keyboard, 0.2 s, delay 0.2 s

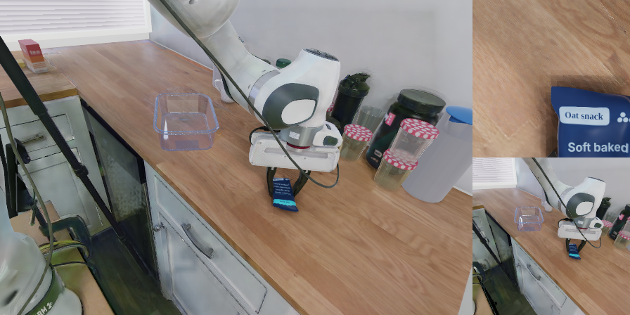R 168 451 482, 0 100 0, 100 0 -2, 52. Camera 468, 6 60 80, 99 -10 0

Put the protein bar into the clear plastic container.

> a8 r24 w8 x40
